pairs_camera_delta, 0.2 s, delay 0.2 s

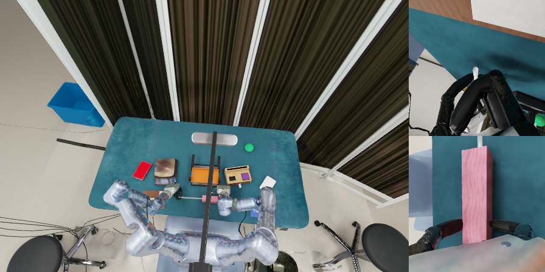R 86 399 1312, -36 75 56, 7 -58 81, 36, tips -11 92 122, -24 122 145, -25 78 85, -39 80 71, -56 81 63. L -150 393 1333, 72 58 38, 5 -59 81, 5, tips 27 97 113, 53 107 136, 40 78 77, 54 79 64, 69 81 54. Camera 1346, 2 -54 -84

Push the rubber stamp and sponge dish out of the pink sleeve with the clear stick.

R: position x=+0 y=+0 z=+0 grip=-20 thumb thumb_x=+0 thumb_y=+0 thumb_z=+0 index index_x=+0 index_y=+0 index_z=+0 | L: position x=-48 y=-4 z=+2 rotation rx=+0.1 ry=-0.2 rz=+0.2 grip=-5 thumb thumb_x=+0 thumb_y=+0 thumb_z=+0 index index_x=+0 index_y=+0 index_z=+0
